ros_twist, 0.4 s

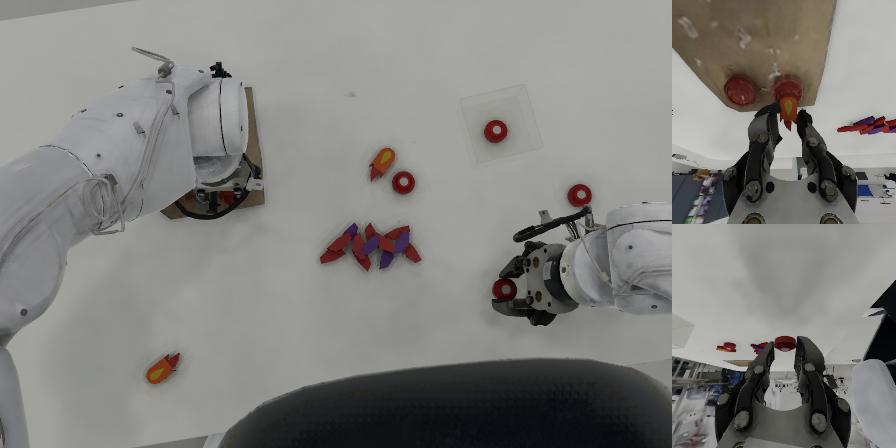R 260 -207 55, 2 37 -93, -100 8 1, 28. L 427 128 40, -9 0 -100, -6 -100 0, 21. Camera 187 18 1088, 17 -2 -98, -12 -99 0

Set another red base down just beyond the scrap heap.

right_twist: {linear: {x: 0.126, y: 0.139, z: 0.014}, angular: {x: 0.11, y: -0.01, z: 0.34}}
right_gripper: {position: 0.000}
left_twist: {linear: {x: 0.000, y: -0.003, z: 0.004}, angular: {x: 0.00, y: 0.00, z: 0.01}}
left_gripper: {position: 0.000}
